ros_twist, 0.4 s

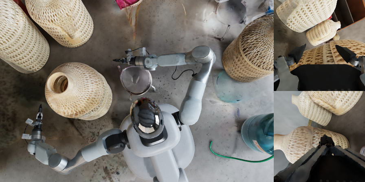R 541 96 475, 45 83 -34, 16 -45 -88, 0. L 412 716 423, 94 -27 -22, 3 -55 84, 92. Camera 6 -6 1963, 18 1 -98, -32 -94 -7

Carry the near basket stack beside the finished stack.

right_twist: {linear: {x: 0.013, y: 0.073, z: -0.125}, angular: {x: 0.21, y: 0.27, z: -0.18}}
right_gripper: {position: 0.000}
left_twist: {linear: {x: -0.089, y: -0.030, z: -0.116}, angular: {x: -0.44, y: -0.05, z: 0.36}}
left_gripper: {position: 0.092}
